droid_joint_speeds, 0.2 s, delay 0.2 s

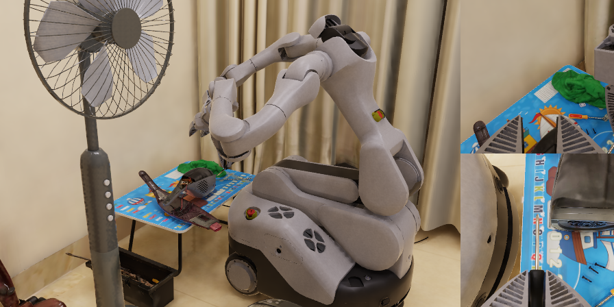R joints 44 -25 -120 -78 49 -31 57, 475 -43 118, -22 23 -95, 97 12 -19, 15. L joints 50 65 1 -148 -87 58 32, 497 124 293, 72 -36 -60, -55 -82 -16, 38. Camera -689 1515 875, 56 -76 -34, -81 -59 0

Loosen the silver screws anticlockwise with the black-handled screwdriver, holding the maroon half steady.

[0.03, 0.11, 0.16, 0.16, 0.38, -0.66, -0.14, 1.00, 0.00, 0.00, 0.00, 0.00, 0.00, 0.00, 0.00, 0.67]
